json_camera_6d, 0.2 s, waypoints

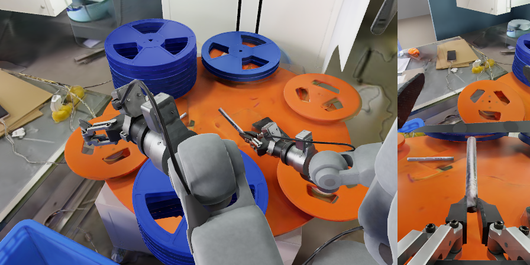R 143 5 1042, -62 -29 73, 75 -48 45, 14. L -187 -49 635, -67 -31 68, 72 -51 48, 100. Camera 808, -1 -70 -72
{"right": {"position": [0.143, 0.005, 1.042], "rotation": [-0.223, -0.825, -0.519, 0.752, -0.484, 0.447], "gripper": 0.014}, "left": {"position": [-0.187, -0.049, 0.635], "rotation": [-0.198, -0.804, -0.561, 0.717, -0.509, 0.476], "gripper": 0.100}}

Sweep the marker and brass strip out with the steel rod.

{"right": {"position": [0.144, 0.007, 1.045], "rotation": [-0.204, -0.827, -0.524, 0.771, -0.465, 0.435], "gripper": 0.000}, "left": {"position": [-0.187, -0.049, 0.635], "rotation": [-0.198, -0.804, -0.561, 0.717, -0.509, 0.476], "gripper": 0.100}}
